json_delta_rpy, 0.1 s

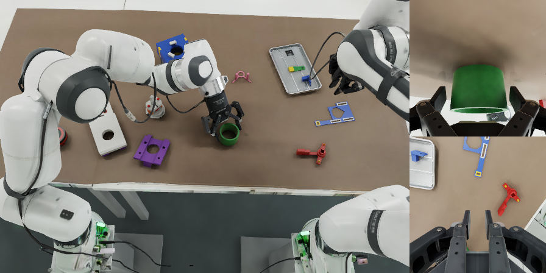R 385 -385 246, 1 0 -100, -91 -41 0, 24. L 325 -83 22, -61 -38 -70, 52 -85 1, 88. Camera -181 9 1031, 44 0 -90, 3 -100 2

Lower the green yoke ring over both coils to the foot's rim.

{"left": {"position": {"x": -0.7, "y": 0.5, "z": 0.9}, "grip": 0.95}}
